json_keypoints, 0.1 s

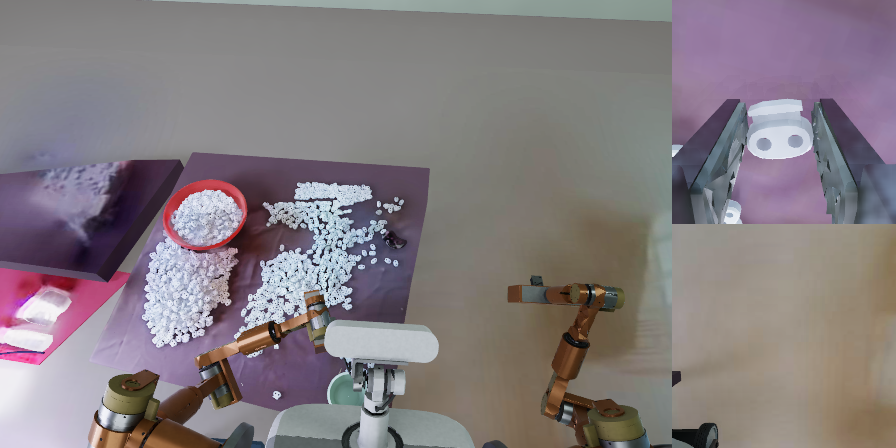R 427 -465 163, 29 -1 -96, -1 -100 0, 84. L 321 126 50, -1 2 -100, -96 -28 1, 21. Camera 6 54 1358, 46 3 -89, 6 -100 0
{"right": {"points": [392.6, -464.6, 277.8, 427.8, -413.5, 162.8, 426.6, -517.2, 163.1]}, "left": {"points": [322.5, 124.0, 170.1, 301.5, 120.2, 50.3, 340.5, 131.5, 50.0]}}

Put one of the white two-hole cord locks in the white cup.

{"right": {"points": [392.7, -464.6, 277.7, 427.9, -413.5, 162.7, 426.6, -517.2, 163.0]}, "left": {"points": [232.0, 54.2, 206.0, 214.3, 52.8, 86.5, 243.0, 57.5, 85.7]}}
